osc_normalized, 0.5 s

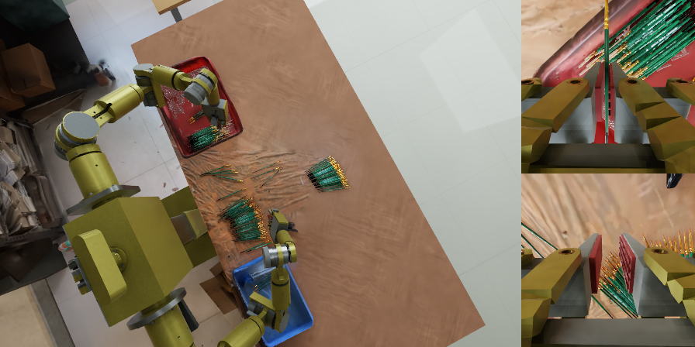R 427 -127 80, 0 33 -94, -60 -75 -26, 16. L 406 335 116, -13 -16 -98, -76 65 -1, 4. Camera 426 -26 1287, 4 7 -100, 89 -46 0

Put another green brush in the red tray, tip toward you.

[0.101, 0.160, -0.007, -0.063, -0.205, 0.269, 0.57, -0.058, 0.122, 0.003, 0.003, -0.006, -0.278, 1.00]
